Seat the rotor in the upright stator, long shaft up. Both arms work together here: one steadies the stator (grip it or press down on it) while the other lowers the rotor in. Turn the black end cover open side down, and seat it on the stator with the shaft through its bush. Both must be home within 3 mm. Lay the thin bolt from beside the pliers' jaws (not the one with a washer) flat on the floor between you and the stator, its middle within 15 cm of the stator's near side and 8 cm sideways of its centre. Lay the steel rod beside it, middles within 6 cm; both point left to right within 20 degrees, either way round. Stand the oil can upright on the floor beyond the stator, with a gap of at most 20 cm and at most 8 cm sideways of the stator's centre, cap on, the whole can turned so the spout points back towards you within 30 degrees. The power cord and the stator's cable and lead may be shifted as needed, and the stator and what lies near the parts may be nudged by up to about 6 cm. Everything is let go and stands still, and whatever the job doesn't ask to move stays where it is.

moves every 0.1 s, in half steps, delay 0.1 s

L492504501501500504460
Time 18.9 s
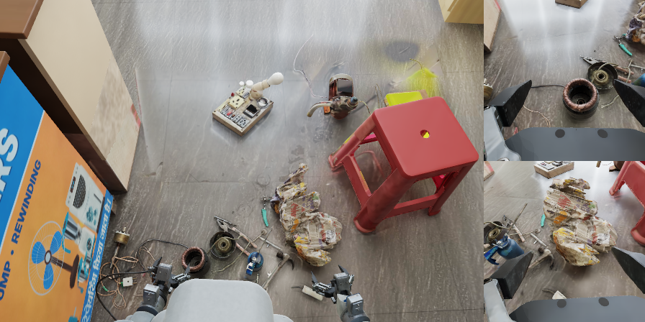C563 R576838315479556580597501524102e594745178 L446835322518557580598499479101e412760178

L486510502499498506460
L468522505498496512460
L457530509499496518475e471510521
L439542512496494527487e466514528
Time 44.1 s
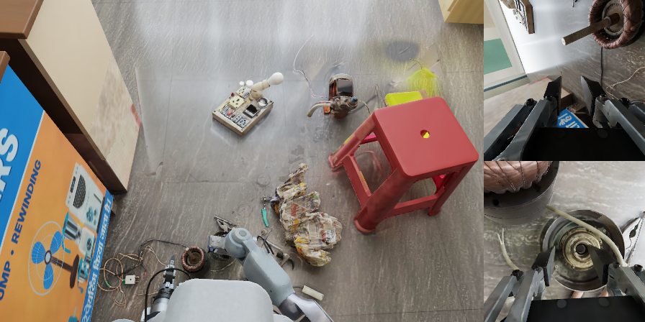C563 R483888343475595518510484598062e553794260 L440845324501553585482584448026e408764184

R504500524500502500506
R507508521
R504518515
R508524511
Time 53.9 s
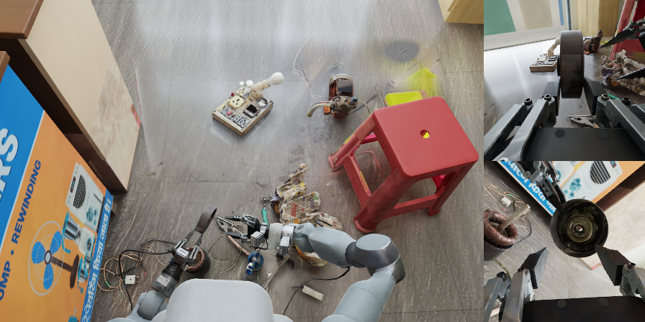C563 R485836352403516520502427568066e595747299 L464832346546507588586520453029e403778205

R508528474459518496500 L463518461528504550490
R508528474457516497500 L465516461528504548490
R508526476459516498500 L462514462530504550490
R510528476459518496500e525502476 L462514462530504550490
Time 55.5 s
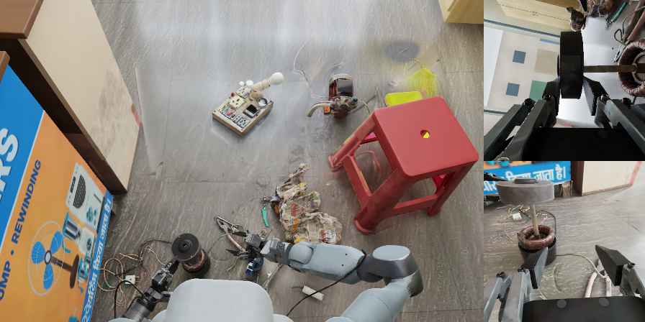C563 R489852341415544530533500594066e604746291 L447844324553503585516598487029e396772201

R504502499 L494498501
R504502499 L494498501
L496498501
L496500501
hold
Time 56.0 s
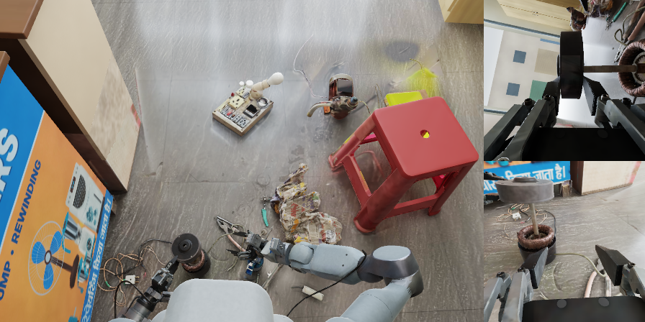C563 R490852341416544530534500594066e604746291 L446844324552502585516598487029e396772201

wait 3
L498504500
L498510502
L500516502500500498490
L504516499
L504514497
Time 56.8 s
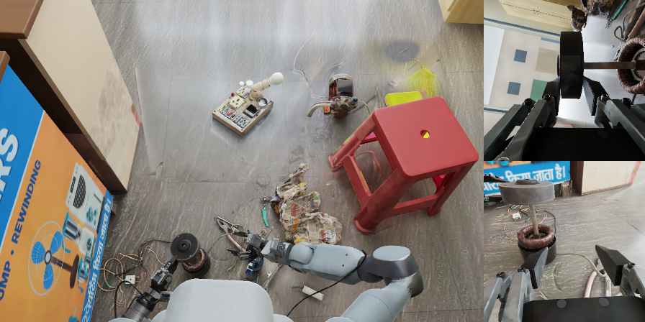C563 R490852341416544530534500594066e604746291 L445846325552502585517598488029e397773202

L504514497
L504514497
L506512497
L506514497
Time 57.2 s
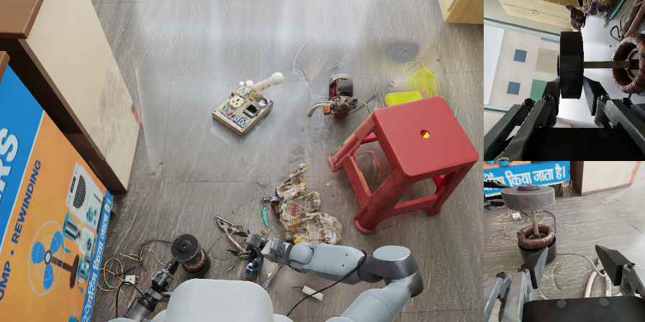C563 R490852341416544530534500594066e604746291 L446848325552502585517598488029e398774203

L506514497
L506514497
L506514497
L506514497
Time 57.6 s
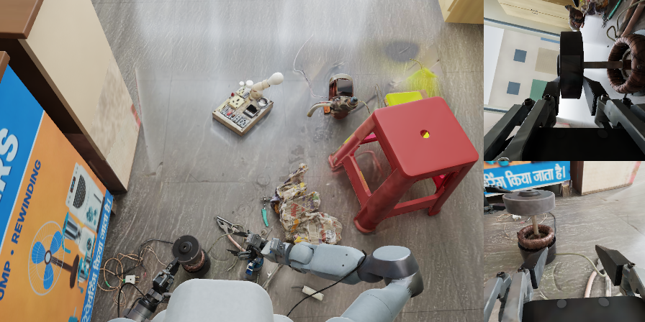C563 R490852341416544530534500594066e604746291 L446851324552502585517598488029e399776205

L506512497
L506514497
L506516497
L504514497
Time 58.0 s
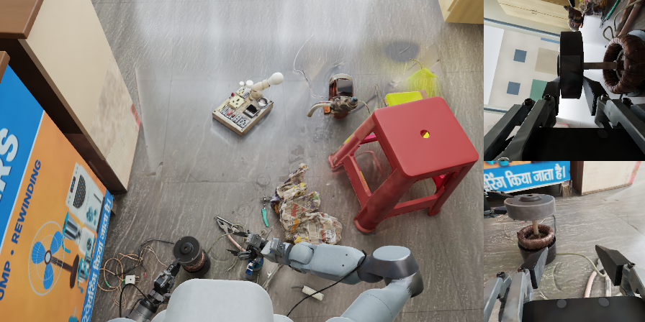C563 R490852341416544530534500594066e604746291 L447853324552502585517598488029e400777206

L504514497
L506514497
L506512497
L506514497
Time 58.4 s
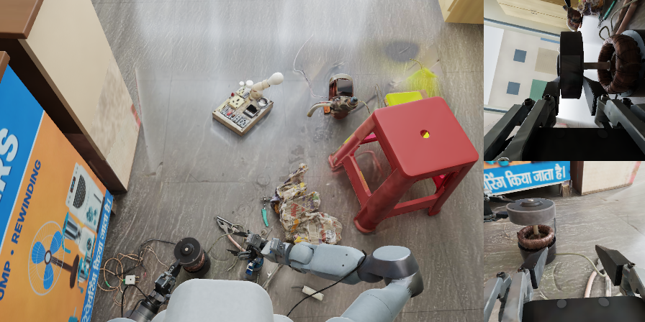C563 R490852341416544530534500594066e604746291 L447856324552502585517598488029e401778207

L504514497
L504514497
L504514497
L506514497
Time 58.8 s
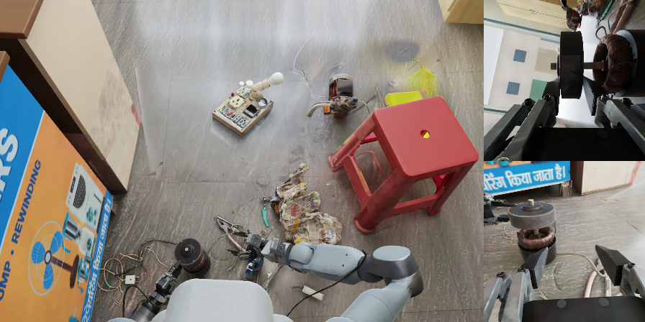C563 R490852341416544530534500594066e604746291 L447858323552502585517598488029e402780209

L506512497
L506514497500500500514
L504514499500500500508
L504514497498502500506
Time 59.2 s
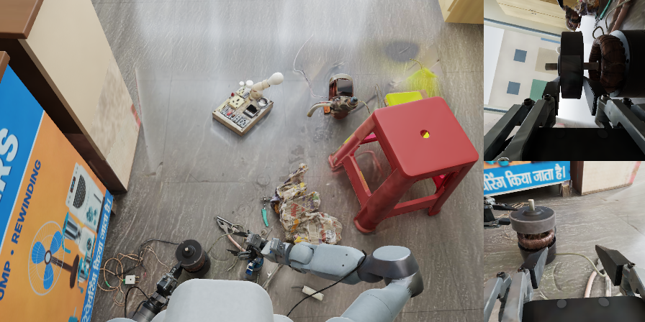C563 R490852341416544530534500594066e604746291 L448860323552501586517598488036e403781210

L503514495
L503514491494502503500
L500516488491502506500
L498510488491502506500
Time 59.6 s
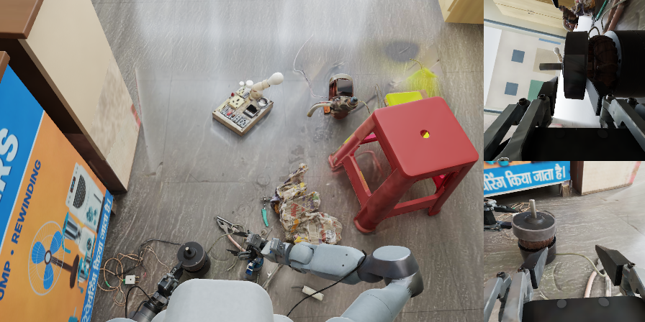C563 R490852341416544530534500594066e604746291 L448863322553505585515598485036e402781210

L498510490493504505500
L500512490493504505500
L500512490492502503500
L503512491
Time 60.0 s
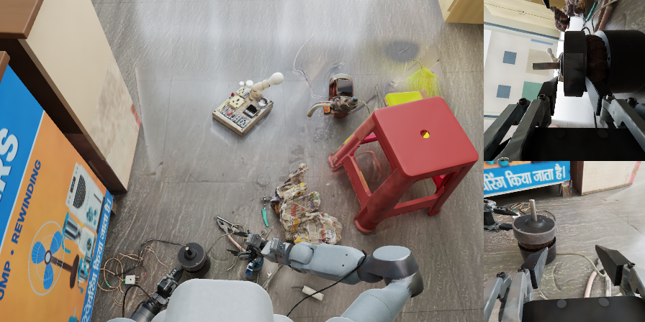C563 R490852341416544530534500594066e604746291 L448865321554511584512597480036e401779209

L503514493
L503516495
L505518495
L505518495
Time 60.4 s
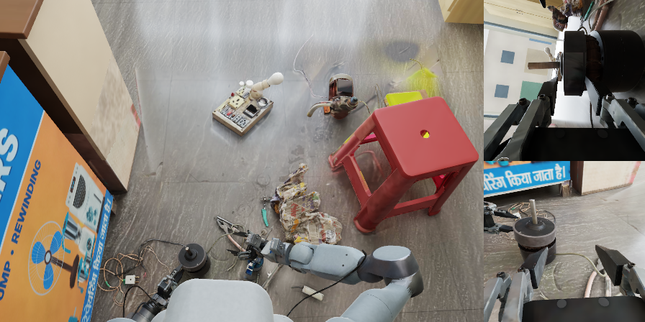C563 R490852341416544530534500594066e604746291 L448867321554511584512597480036e402780209

L505518495
L503516495
L505518495
L503514495
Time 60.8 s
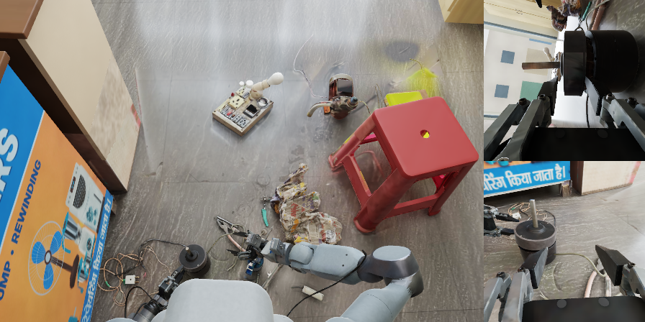C563 R490852341416544530534500594066e604746291 L448869320554511584512597480036e403781211

L503508495
L501504496
L503504495
L503504495
L503504495
L501504496
L502502498
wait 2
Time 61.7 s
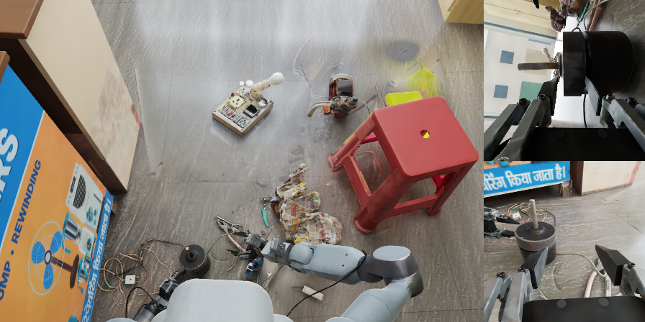C563 R490852341416544530534500594066e604746291 L449870320554512583512597479036e403782211

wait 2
L498500498
L495500497
R506498499502492498500 L491502491
R512494498503484493500 L486504486498500502500
R527488502508466487500 L477492483484496503533
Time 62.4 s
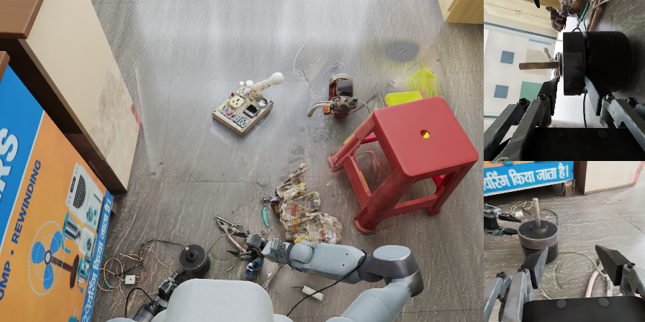C563 R491852340415546525528499596066e604743293 L448870318554512583512597479036e402779208

R536484500509452482500 L473476484472492500533
R546480511513446480500 L476436488462482490524
R546478509515442479500 L479414493454474481507
R544482509515442477500e477468536 L485398496453472473500
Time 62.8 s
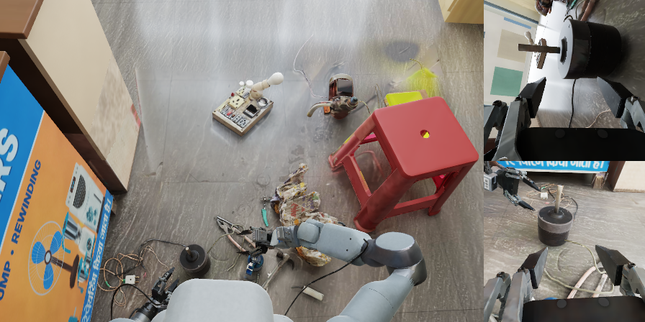C563 R499849338418557495487490599066e602736299 L441865314544535583522585452069e398768195

R544488507513440478500e469478537 L484396503453468471500
R534496511513440480500 L490412502464474477500
R532504513515438477500 L494426503473482484500
R534512509515438477500 L496462503487490492500
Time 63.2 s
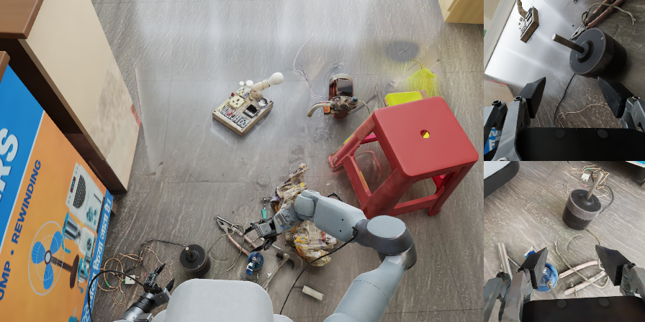C563 R507849337437570467443487581066e594731308 L438849313535553577547561436069e397756183

R536514509515438477500e441502538 L501480506e509498493
R535514507514438475500e442508531
R525510506513438480500
R521514503511444482500
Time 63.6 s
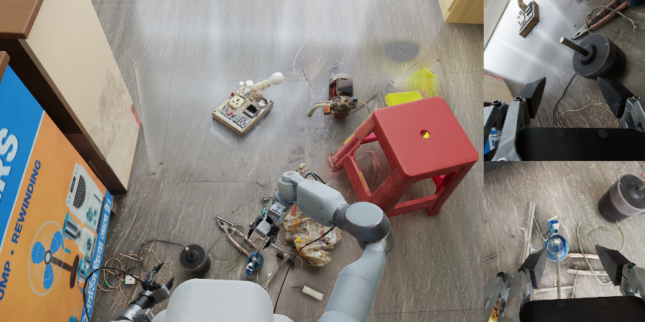C563 R515852337470583452411493544066e582731315 L438847314535553577548561436069e398754182

R525522502511450482500
R515534496506468489500e468528505
R503542493501484494500e479544495
R499538492
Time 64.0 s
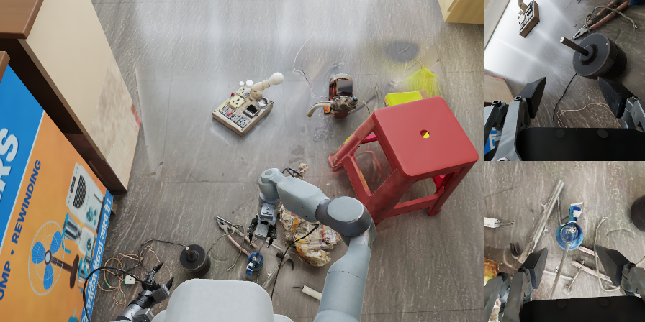C563 R520859337490587452402500521066e573733319 L438847314535553577548561436069e398754182

R493524497
R498510502
R498504500
R496500499
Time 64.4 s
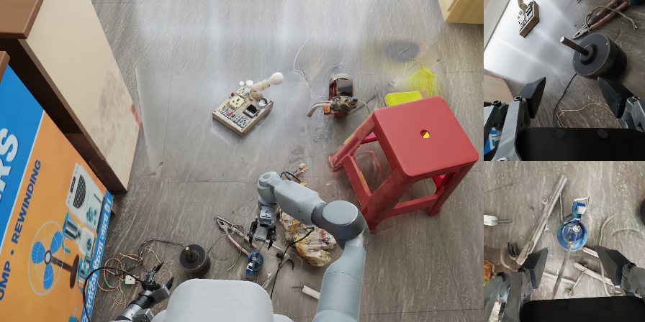C563 R519862336491587451402501520066e571737318 L438847314535553577548561436069e398754182

R496500499
R496500499
hold
hold
hold
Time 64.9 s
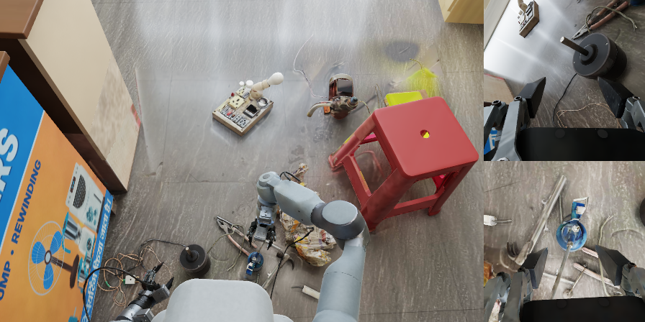C563 R519862336491587451402501520066e571737318 L438847314535553577548561436069e398754182

R497504494500502500490
R494510491500502500490
R495522481500502500493
R492530475500504500500
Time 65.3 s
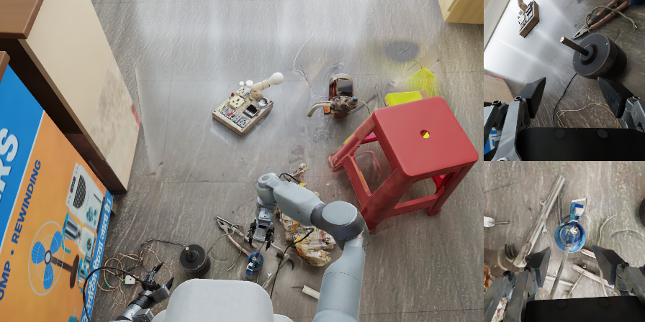C563 R518864335490587452402500521057e571739317 L438847314535553577548561436069e398754182

R491536469e510532484
R495538470500504500500e509536482
R494534475
R497530480
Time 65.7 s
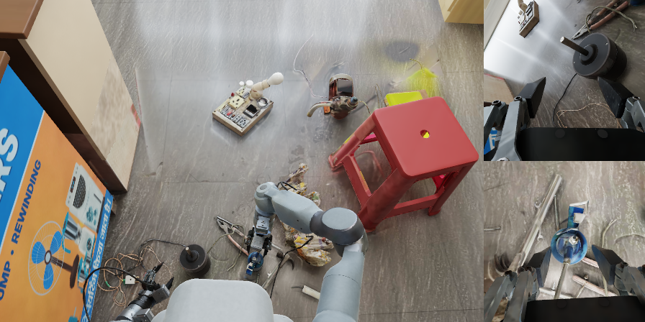C563 R516871329488587452403500523057e572744315 L438847314535553577548561436069e398754182

R500520488
R501514494
R504508499500500498460
R504504499500500498460
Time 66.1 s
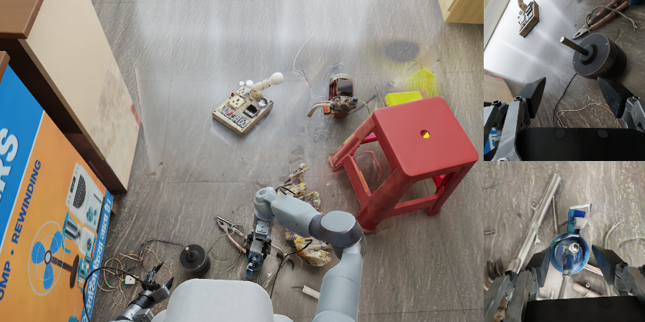C563 R515874327488587452403500523045e571746314 L438847314535553577548561436069e398754182

R504502501500500500460
R504502501500500500465
R504502501500502500465
R504502501500502500465
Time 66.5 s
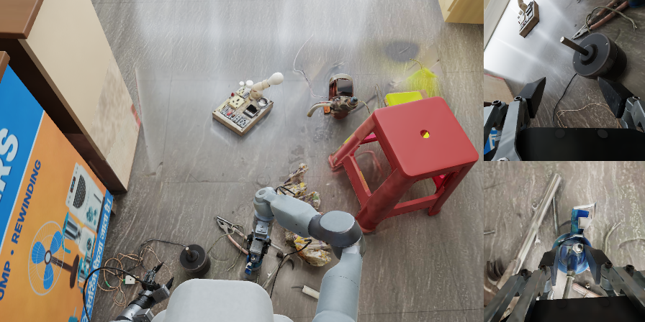C563 R515874327488587452403500523036e572746314 L438847314535553577548561436069e398754182

R504502501
R504502499
R504502499
hold
R504502501
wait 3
R502496500
R502488500
R499466506500508498490
R492446513500514500490
R480426527502524502490
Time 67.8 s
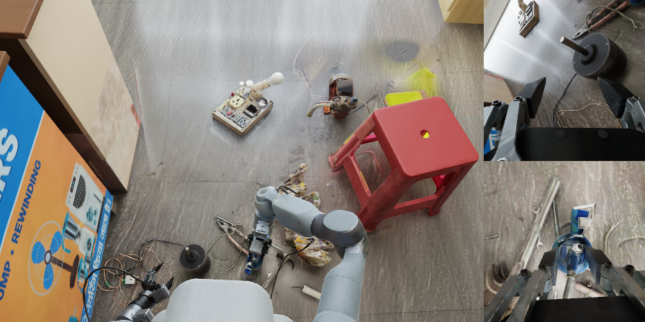C563 R515869328486587452404501529036e575743314 L438847314535553577548561436069e398754182

R473414533500534502490
R466424540500544502490e548478486
R462438542502552500490e546492481
R458462539500558502490
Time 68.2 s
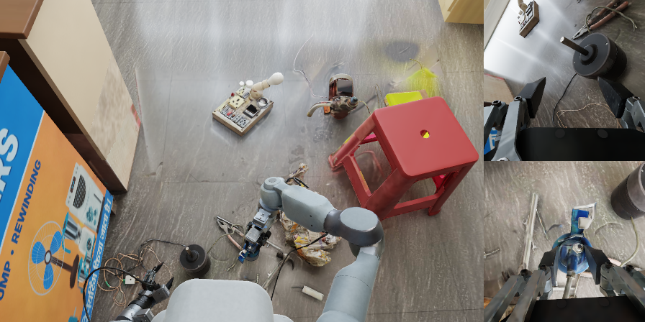C563 R509855336472587460419501559036e583738312 L438847314535553577548561436069e398754182

R454480540501562504490
R458492543500566502490
R460494543500566502490
R456494543500564502490
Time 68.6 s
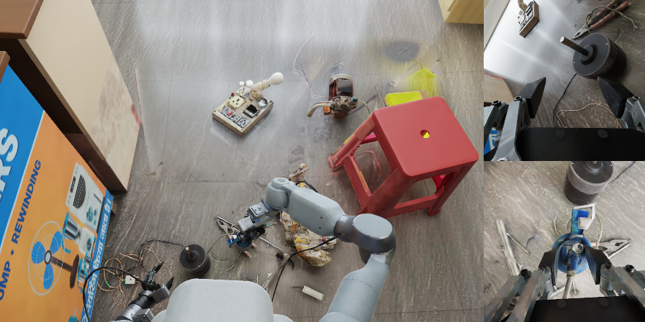C563 R501853346456587479457500590036e589740307 L438847314535553577548561436069e398754182

R458494541498564502490
R452496540498566502490e511548466
R450498540500566502490e502558463
R439498536501564504490
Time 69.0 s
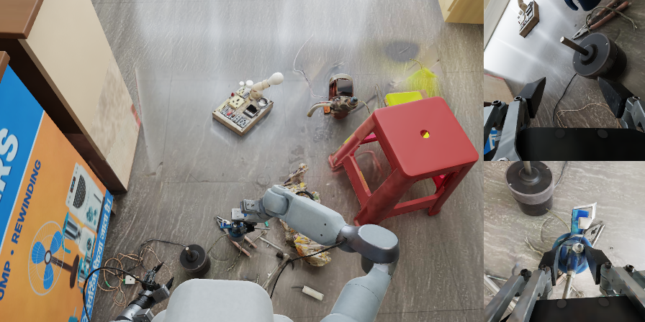C563 R493854356452588503506500600036e590748302 L438847314535553577548561436069e398754182

R435500537501564504490
R426502534501564504490
R426504534501564504490
R436510541502562498490e431510535
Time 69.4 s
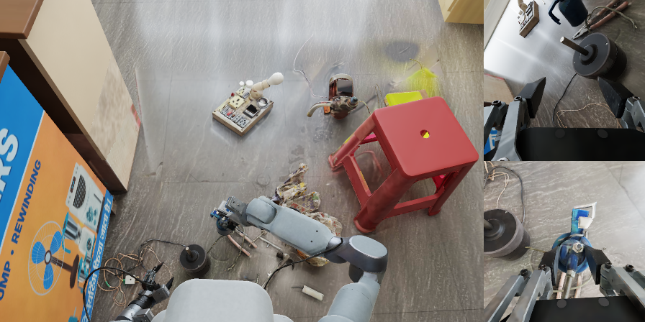C563 R480856364457587525552501585036e583759300 L438847314535553577548561436069e398754182

R438516540502562498490e417544511
R443528535500554500490
R450540530498548502490
R462548530500540502490
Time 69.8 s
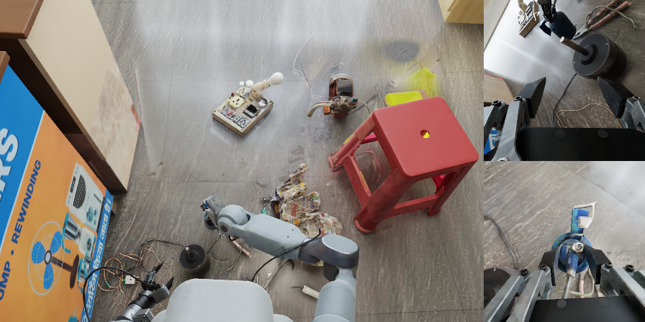C563 R469861371472587540582500558036e566766302 L438847314535553577548561436069e398754182

R466554528500536500490e418518505
R477552522500528500490e431502513
R486540525502518498490
R499530520502512498490
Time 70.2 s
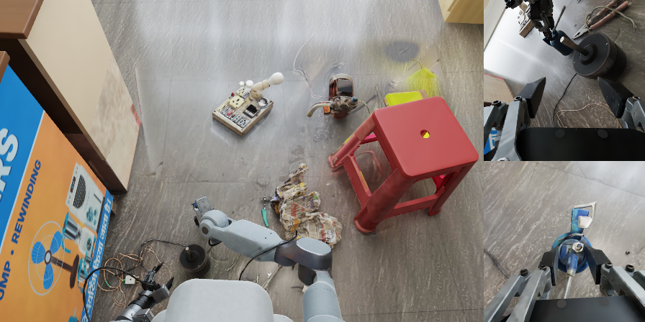C563 R462871374480587545591500540036e552771301 L438847314535553577548561436069e398754182

R499522508500506500490
R503514504
R501506504e496486513
R499502504500500500521e498486514
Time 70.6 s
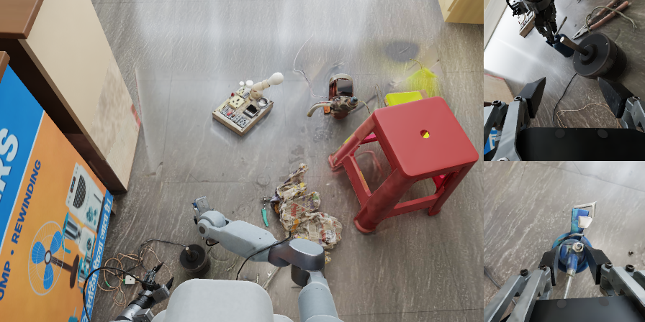C563 R462874375481587545593501538036e549771301 L438847314535553577548561436069e398754182

R503502504502500498521
R502502502500500500518
R500500500500500500505
hold
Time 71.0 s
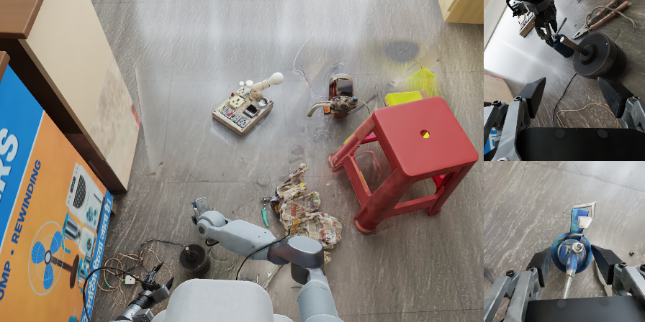C563 R462874375481587546593500538055e549770303 L438847314535553577548561436069e398754182

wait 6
R502488498
R505478491
R505452481
R508430472
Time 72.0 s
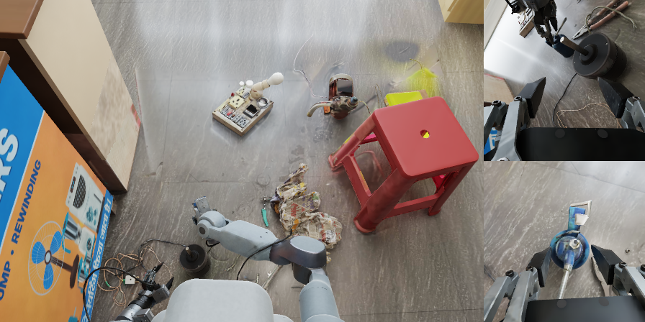C563 R465871373483587545593499537055e553768303 L438847314535553577548561436069e398754182

R512426472503490504500e569470513
R518432473503480506500e578456520
R542456481507464505500
R550476486509452507500
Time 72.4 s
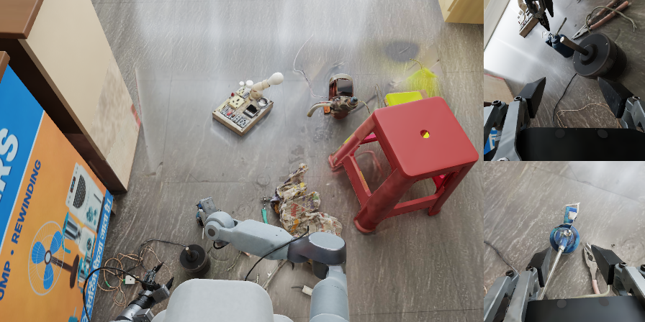C563 R469858368473585545586501550055e567762305 L438847314535553577548561436069e398754182

R567510491507448503475
R564528498505446503475e561430517
R565562512502452500482e520452521
R567590526501458494495
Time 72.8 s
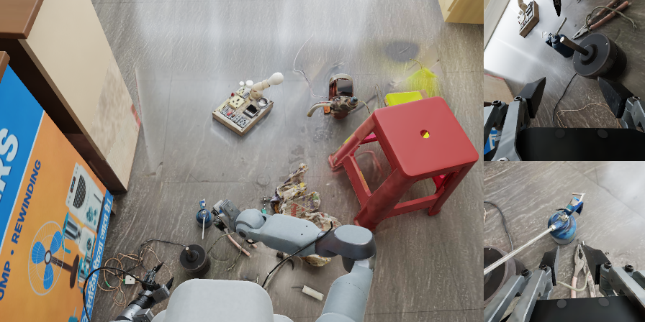C563 R480864368454583533561501580031e578752307 L438847314535553577548561436069e398754182

R557606527499466492500
R552606532499470492500
R543582528499480494500
R538558520499488494500
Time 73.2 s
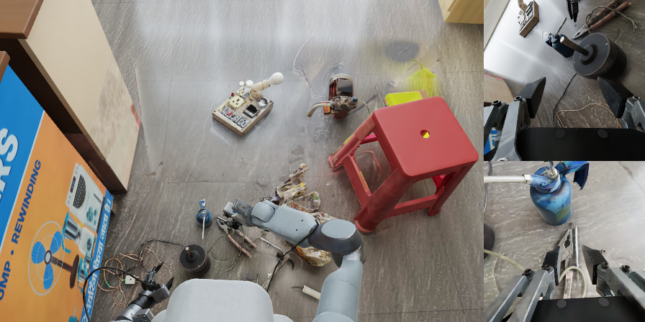C563 R488883372451584521541501591030e571753310 L438847314535553577548561436069e398754182

R518528511499494496500
R507510505e497514492
Re505510491
hold
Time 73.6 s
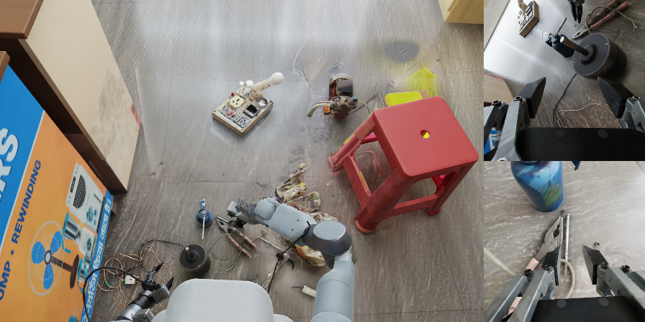C563 R490886373452585520538500592030e567756310 L438847314535553577548561436069e398754182

hold
hold
hold
hold
hold
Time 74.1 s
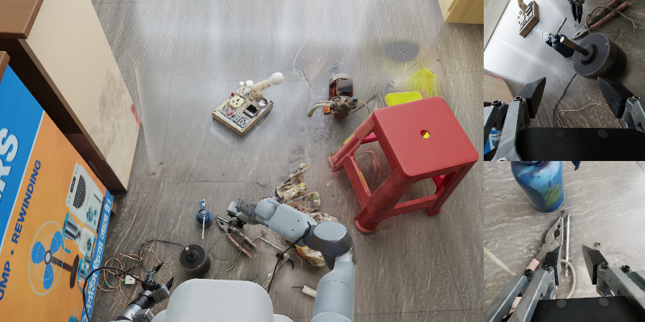C563 R490886373452585520538500592030e568756309 L438847314535553577548561436069e398754182

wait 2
R498506500500504500481
R496510501500506500481
R492510499500506500487
R488508500500506502500
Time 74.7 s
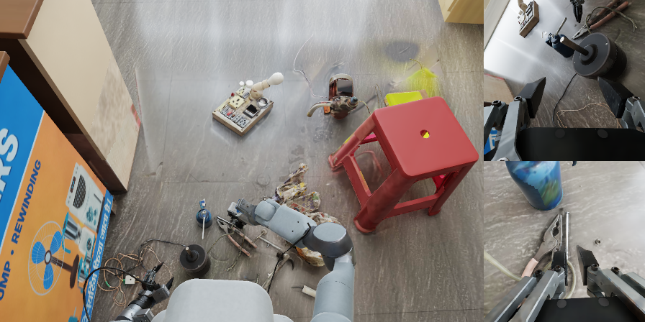C563 R491888373453586521541500591012e567758309 L438847314535553577548561436069e398754182

R488508500500506502500
R490510500500506500500
R490510500500506500500
R492512499e494518489
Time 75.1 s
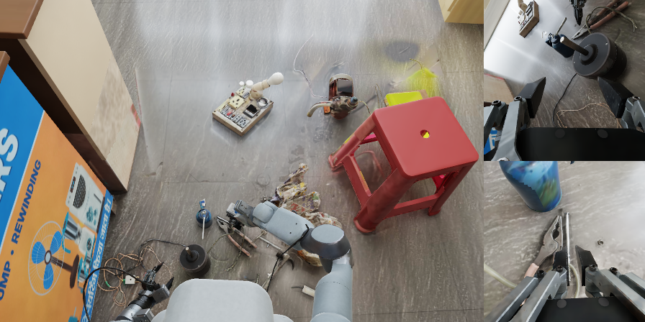C563 R489890373453585523545500589012e566760308 L438847314535553577548561436069e398754182

R494512501
R494512501
R494512501
R496510501
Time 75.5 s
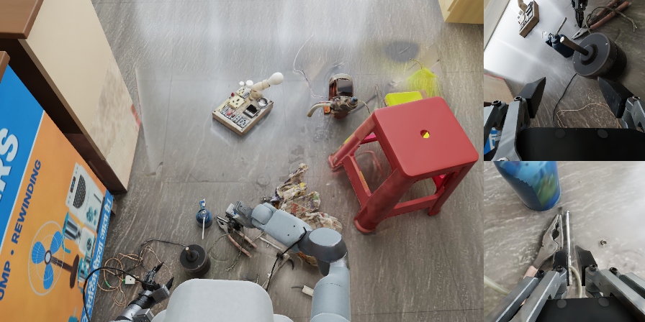C563 R489893373454585524546500589012e564762306 L438847314535553577548561436069e398754182

R496510501
R496510501
R496510499
R498510498
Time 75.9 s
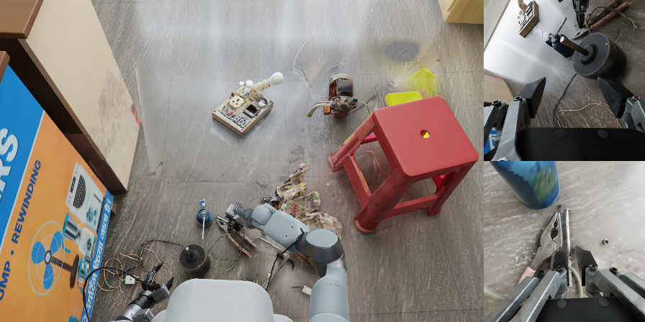C563 R489895373454585524546501589012e562763306 L438847314535553577548561436069e398754182

R496510499
R500500500
R500500500
hold
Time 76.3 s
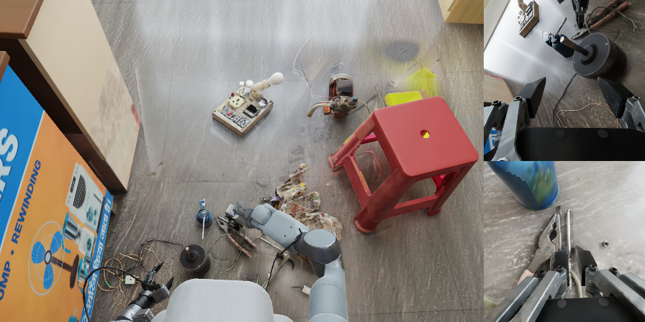C563 R489895374453585524546501589011e561764306 L438847314535553577548561436069e398754182

hold
R500500500500500500488
R500500500500500500488
R498500500500500500495
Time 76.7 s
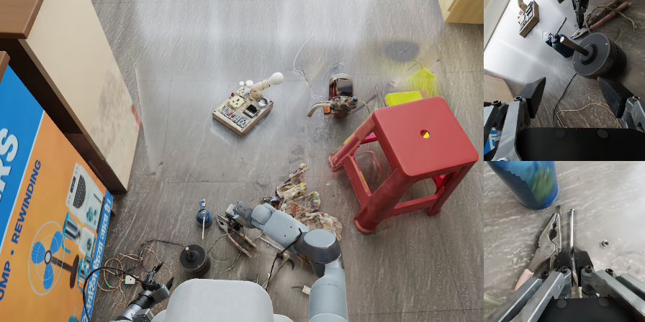C563 R489895374453585524546501589004e561764306 L438847314535553577548561436069e398754182

hold
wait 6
R495500505
R491498507
R480496517
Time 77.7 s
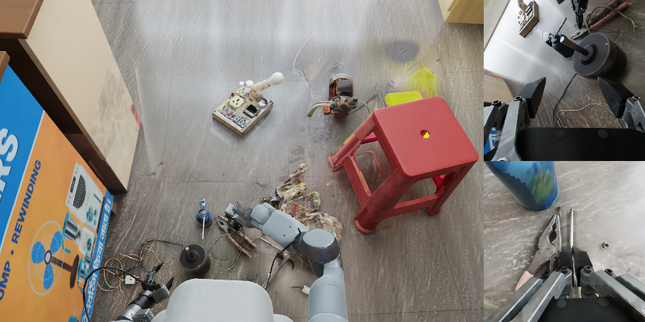C563 R487895375453585524546501589004e559764306 L438847314535553577548561436069e398754182

R472492525
R472476527
R482460527
R489436518
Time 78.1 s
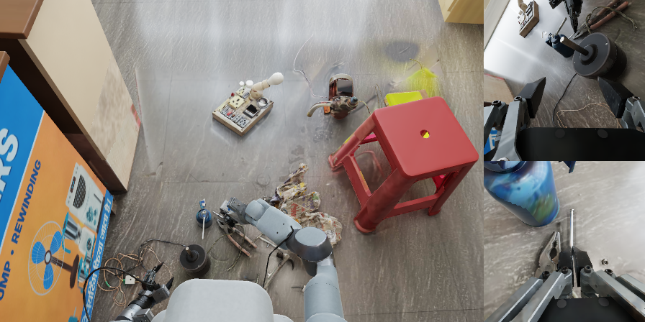C563 R483891379454586523546501589004e558762308 L438847314535553577548561436069e398754182

R493418507e568470507
R501420480503496504497e587472496
R501426457501494506497
R519450414498488502497
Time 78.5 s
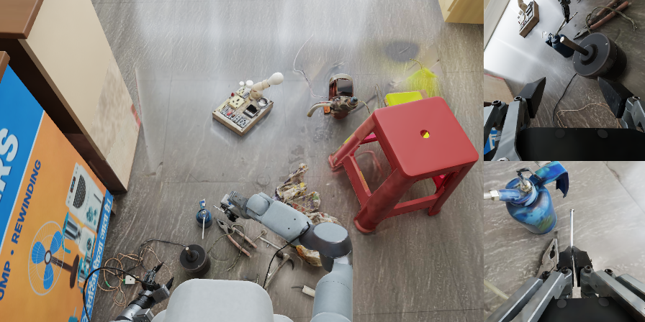C563 R486878376454586523545500589004e571756307 L438847314535553577548561436069e398754182

R529464392500484502497
R538478370500480502497
R538480368500480502497
R524486369500480502497
